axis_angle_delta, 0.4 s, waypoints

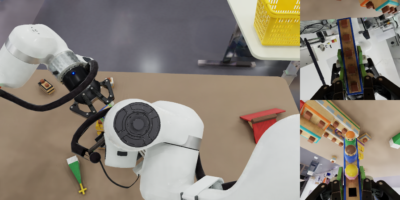R 390 82 182, 51 25 -82, -67 72 -20, 36. L 395 99 218, -66 -69 -29, 67 -72 20, 32. Camera 12 -32 778, 62 3 -78, 4 -100 0

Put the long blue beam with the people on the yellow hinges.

right position: -0.4 -0.1 0.7; rotation: -0.50 -0.75 0.43 0.1; gripper: 4.4
left position: 0.4 0.2 -0.6; rotation: -0.21 0.16 -0.97 0.1; gripper: 0.0
